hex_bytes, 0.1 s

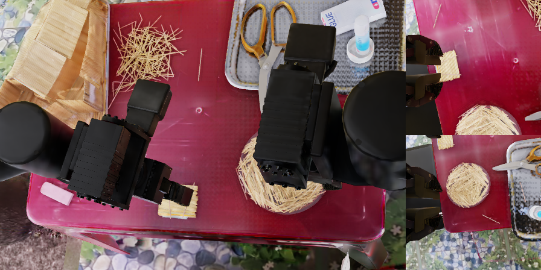R -47 711 148, 0 100 0, 98 0 -22, 15. L -276 810 153, 0 100 1, 95 0 -31, 15. Camera 875, -25 93 28, 96 26 0

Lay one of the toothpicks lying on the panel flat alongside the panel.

800800800800800800D3B81180982D809803805D30
